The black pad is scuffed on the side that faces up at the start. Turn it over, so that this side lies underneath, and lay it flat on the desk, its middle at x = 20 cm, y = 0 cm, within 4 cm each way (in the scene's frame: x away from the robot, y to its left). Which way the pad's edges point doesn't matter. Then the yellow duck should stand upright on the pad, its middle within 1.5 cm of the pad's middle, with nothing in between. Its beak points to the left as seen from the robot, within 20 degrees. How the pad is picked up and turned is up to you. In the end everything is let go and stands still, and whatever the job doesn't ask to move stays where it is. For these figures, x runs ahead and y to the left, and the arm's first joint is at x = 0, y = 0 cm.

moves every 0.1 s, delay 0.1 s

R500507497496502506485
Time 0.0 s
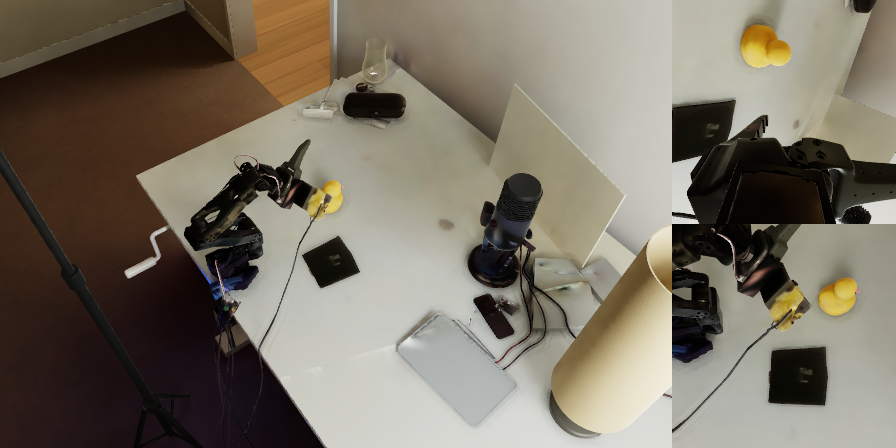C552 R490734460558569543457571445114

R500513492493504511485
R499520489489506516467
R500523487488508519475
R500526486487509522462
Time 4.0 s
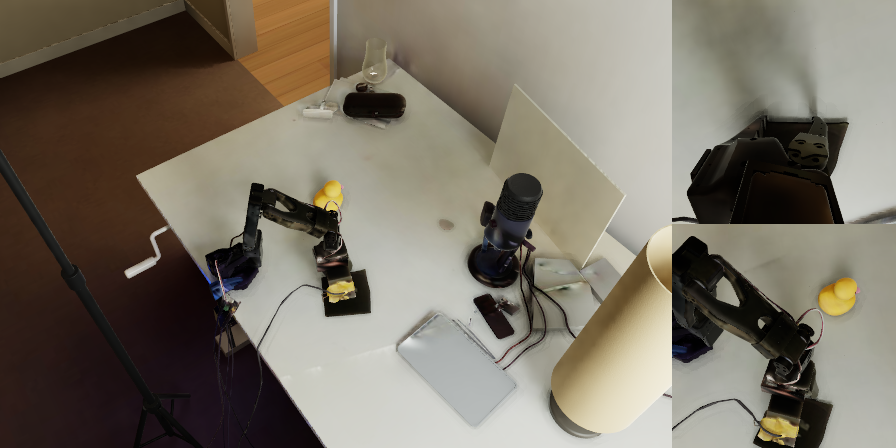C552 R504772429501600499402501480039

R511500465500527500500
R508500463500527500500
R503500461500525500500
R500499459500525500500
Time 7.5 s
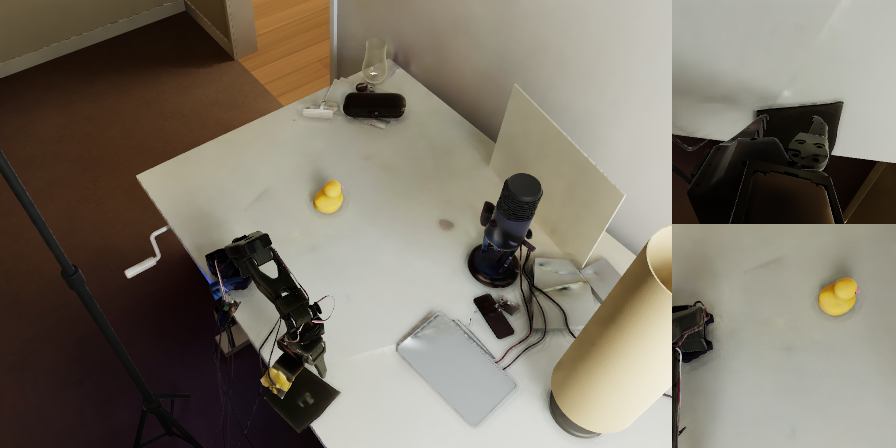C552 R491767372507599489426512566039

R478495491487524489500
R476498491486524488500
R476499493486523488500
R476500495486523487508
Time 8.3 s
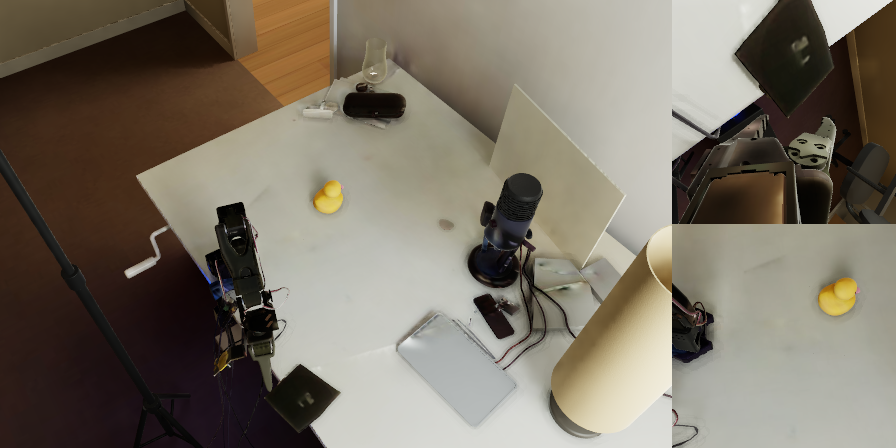C552 R472766366517582445489557581049

R498498500498502498500
R501497498
R501497498
R501497499
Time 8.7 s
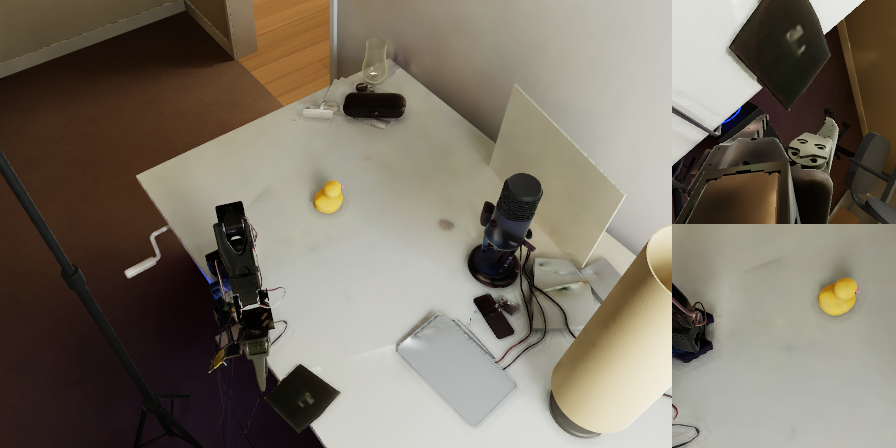C552 R471766366516580442494559580051

R501498499
R501498498
hold
hold
hold
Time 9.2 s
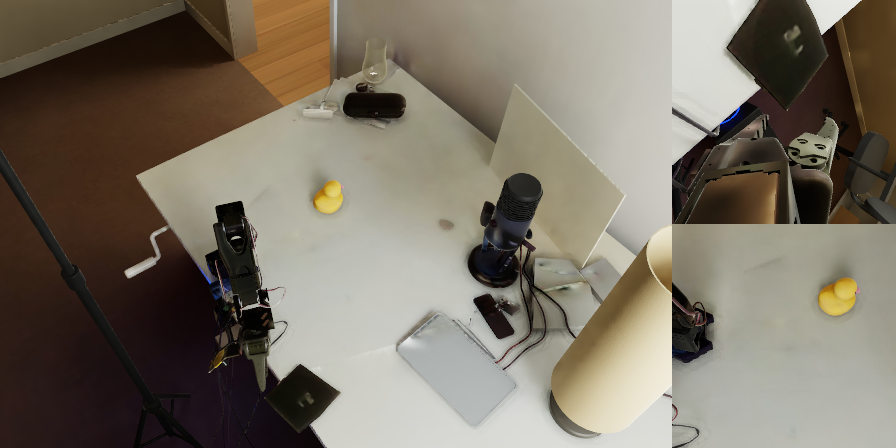C552 R471766366516579441495560580051

R501506499499500500500
R501512498498500499500
R500519499498500500500
R500522499498500500500
R501518498498500500500
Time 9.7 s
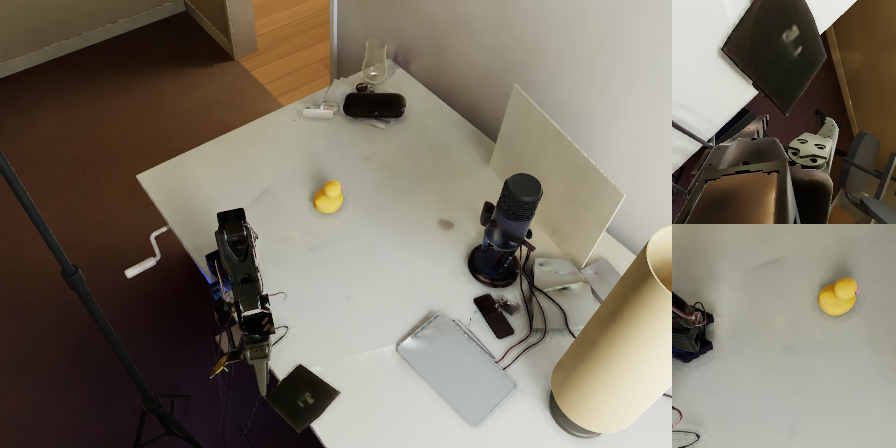C552 R471770364518575437496565576051

R503512496498499500500
R506507492497499499500
R508503488495498499500
R510502487495497499500
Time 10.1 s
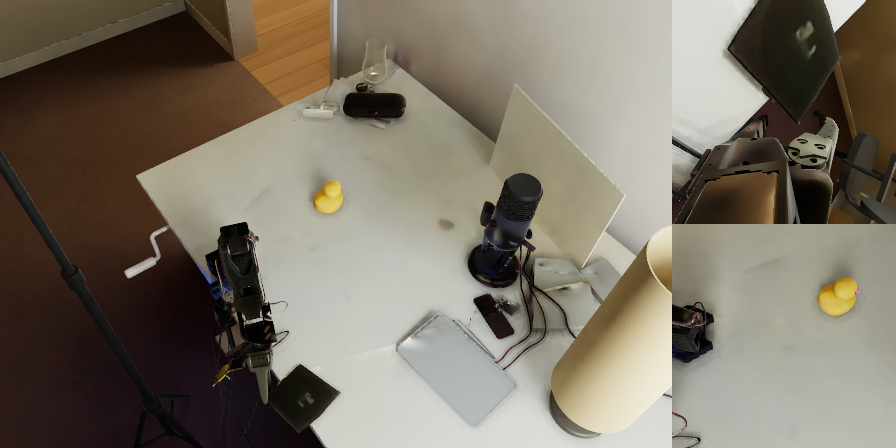C552 R472775362518573434497567574051

R511503487495497499500
R510500491493497498500
R508498496492497498500
R506496500489498497485
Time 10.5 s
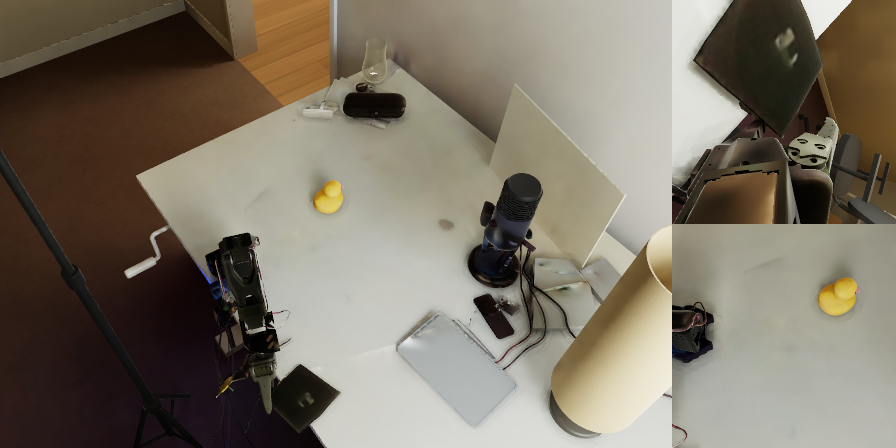C552 R474774356521565427498575566051

R504493502485498496485
R503494504487498497475
R503495504491498497483
R503497503495499499476
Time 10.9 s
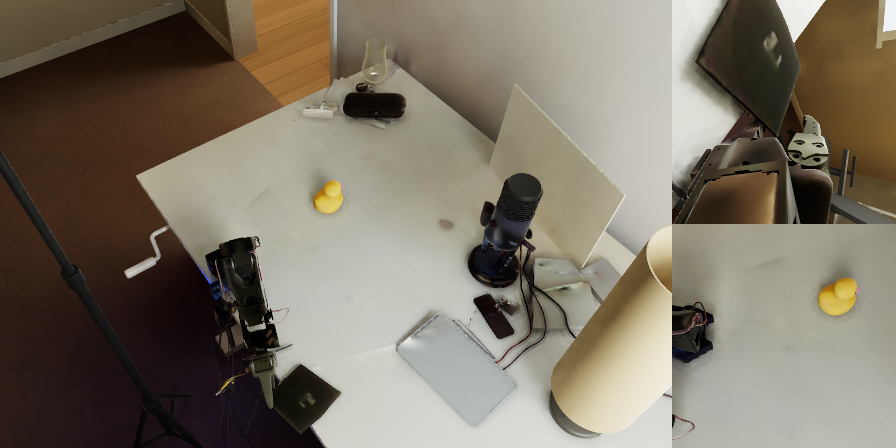C552 R475770356525547415503587549028

R503498503499498500484
R503497503500499500483
R504496503501498500491
R503490504
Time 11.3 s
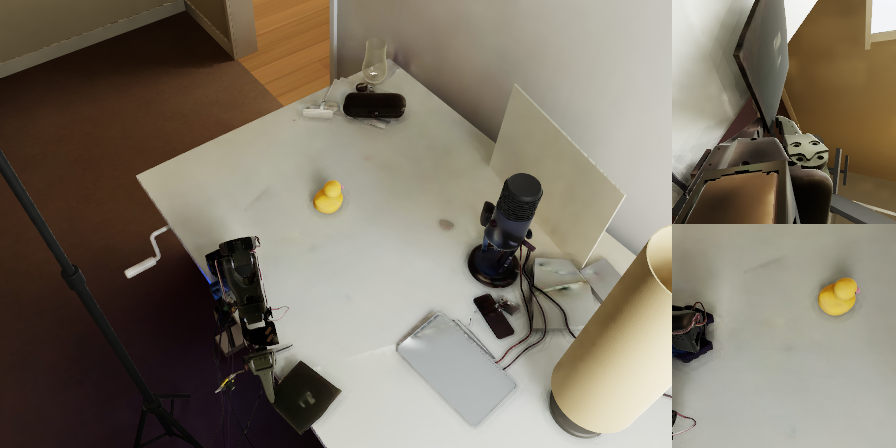C552 R475768356526543413504589546004

R502485506
R502477507
R502470506
R502473506
